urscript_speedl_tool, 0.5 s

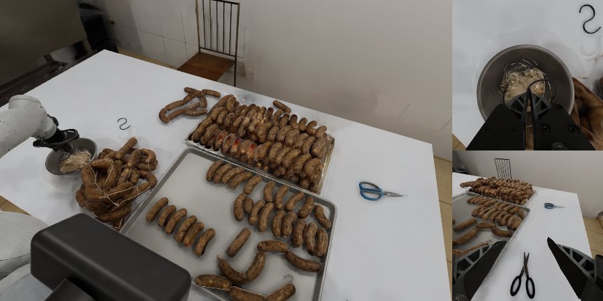R 356 602 32, 7 57 82, 100 -2 -7, 82. L -633 705 587, -8 97 23, 95 0 31, 3. Camera 787, 0 77 64, 100 0 0

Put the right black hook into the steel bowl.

speedl(in_tool([0.000, 0.000, 0.000, 0.00, 0.00, 0.00]), a=5) # right
rq_move(0) # right
speedl(in_tool([-0.016, -0.007, 0.054, 0.00, 0.00, 0.00]), a=5) # left
rq_move(255) # left
